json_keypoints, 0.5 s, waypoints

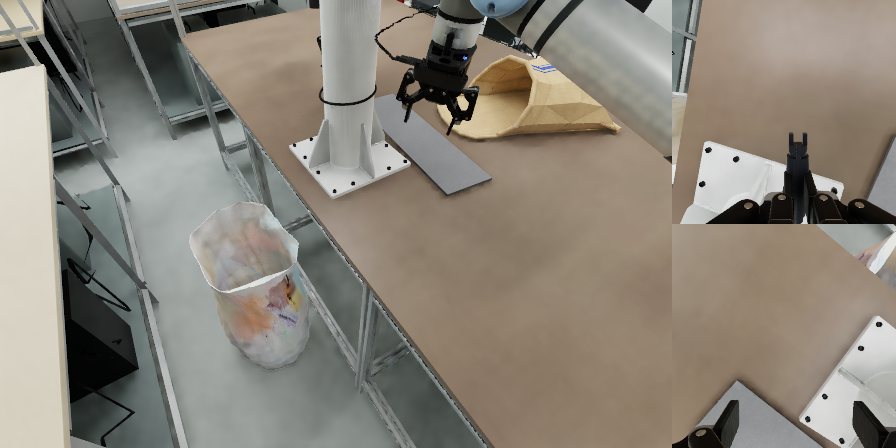R 12 -247 226, -6 8 -100, -56 82 9, 88. L 43 195 181, -22 1 -98, 96 21 -21, 12. Camera -474 -682 634, 34 57 -75, 85 -52 -2
{"right": {"points": [18.4, -256.0, 345.4, 41.8, -291.2, 220.9, -18.7, -202.7, 231.1]}, "left": {"points": [68.6, 193.1, 298.3, 57.8, 197.9, 177.9, 27.7, 191.3, 184.4]}}

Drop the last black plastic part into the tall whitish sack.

{"right": {"points": [18.2, -255.8, 345.7, 41.6, -291.0, 221.2, -18.9, -202.6, 231.3]}, "left": {"points": [42.1, 245.3, 353.7, 20.9, 249.1, 235.2, 1.8, 246.4, 240.2]}}
